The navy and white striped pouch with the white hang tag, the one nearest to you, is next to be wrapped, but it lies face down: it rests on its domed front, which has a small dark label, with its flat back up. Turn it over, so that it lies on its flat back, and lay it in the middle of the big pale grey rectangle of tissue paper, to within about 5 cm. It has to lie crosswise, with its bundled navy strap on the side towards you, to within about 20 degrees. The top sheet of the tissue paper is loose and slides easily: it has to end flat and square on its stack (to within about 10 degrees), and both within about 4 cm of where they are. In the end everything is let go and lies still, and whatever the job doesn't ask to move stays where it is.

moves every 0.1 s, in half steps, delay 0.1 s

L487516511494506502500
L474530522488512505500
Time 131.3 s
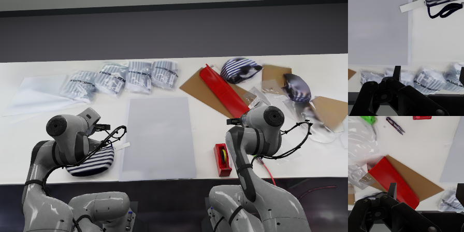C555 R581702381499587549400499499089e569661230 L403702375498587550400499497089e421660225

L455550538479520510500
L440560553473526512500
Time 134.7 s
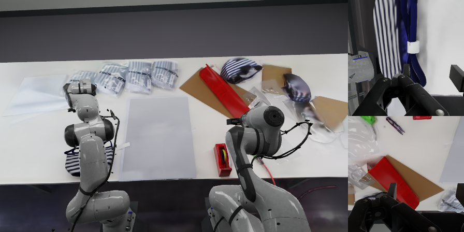C555 R581702381499587549400499499089e569661230 L356773408506565425495576565065e399690361

hold
L499508482494500500500
L497516464490500501500
L498528444484500499500
L498536428480500498500
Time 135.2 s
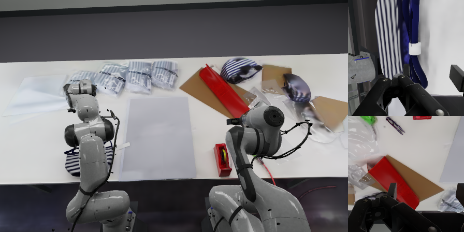C555 R581702381499587549400499499089e569661230 L355773406505564423495577563065e399690361

L500542418478500498500
L501544410476500498500
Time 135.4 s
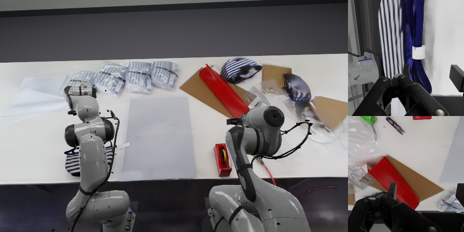C555 R581702381499587549400499499089e569661230 L355776402506559420495580559065e399690361

L503542409474502498500
L503542411474502498500
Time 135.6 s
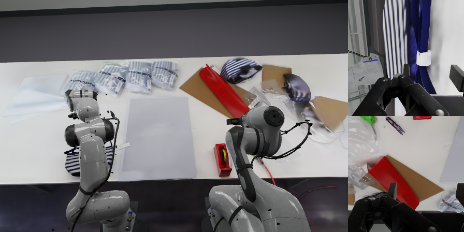C555 R581702381499587549400499499089e569661230 L354779395506554416495584554065e399691361

L504536421476502498500
L507530431478502498500
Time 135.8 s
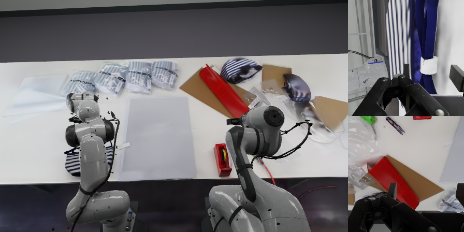C555 R581702381499587549400499499089e569661230 L354782389507548412496588548065e399692361

L506522443480502498500
L506514453484502499500
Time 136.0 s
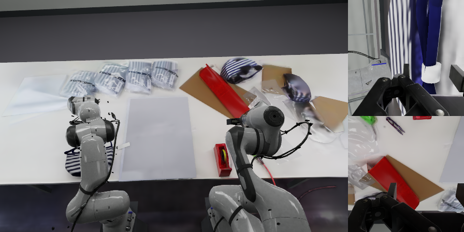C555 R581702381499587549400499499089e569661230 L354785385507543410497590543065e399693362

L506506469490502499491
L506500479494502500491
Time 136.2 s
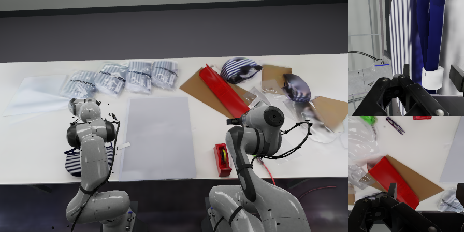C555 R581702381499587549400499499089e569661230 L354786382506539408497592539064e399694362

L507496487496502500460
L507494489498502500460
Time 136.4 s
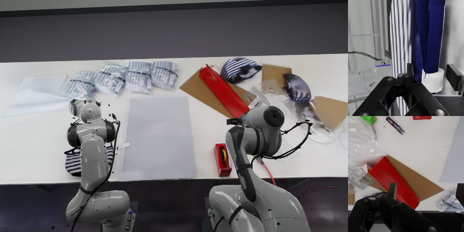C555 R581702381499587549400499499089e569661230 L354787381506538408497592538055e399695362

L505496490498500500460
L505496490498500500460
